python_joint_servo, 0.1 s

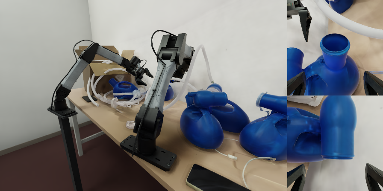R joints 4 130 118 -37 -37 -86, 572 -173 180, 50 63 -60, 77 0 64, 82. L joints -21 129 104 -19 54 82, 472 -18 153, 10 -90 -42, -75 20 -63, 78. Camera -312 -514 333, 78 54 -30, 57 -82 0
right.servo_j([0.068, 2.264, 2.064, -0.641, -0.639, -1.503])
right.gripper.move(0.082)
left.servo_j([-0.370, 2.255, 1.820, -0.339, 0.935, 1.437])
left.gripper.move(0.078)

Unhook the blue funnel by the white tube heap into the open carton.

right.servo_j([0.068, 2.264, 2.063, -0.640, -0.642, -1.504])
left.servo_j([-0.400, 2.339, 1.869, -0.273, 0.993, 1.475])
left.gripper.move(0.079)
